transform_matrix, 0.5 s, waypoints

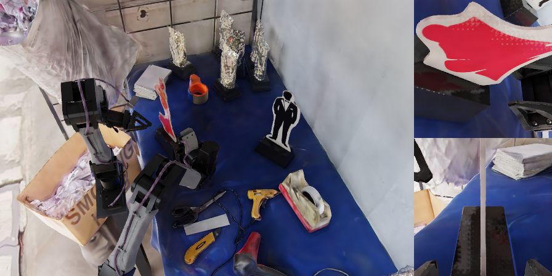R 264 280 93, -40 91 -13, 92 40 0, 47. L 154 355 128, 91 -15 -38, 23 -59 78, 80. Camera 192 -510 1101, 14 61 -78, 98 -22 0
right matrix: -0.052 0.916 -0.399 0.264 0.118 0.402 0.908 0.280 0.992 0.001 -0.129 0.093; gripper: 0.047
left matrix: 0.344 0.228 0.911 0.154 0.796 -0.585 -0.154 0.355 0.498 0.778 -0.383 0.128; gripper: 0.080

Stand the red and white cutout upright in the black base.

right matrix: -0.054 0.920 -0.389 0.268 0.113 0.393 0.913 0.269 0.992 0.005 -0.125 0.107; gripper: 0.048
left matrix: 0.341 0.227 0.912 0.154 0.799 -0.581 -0.155 0.354 0.495 0.782 -0.379 0.129; gripper: 0.081
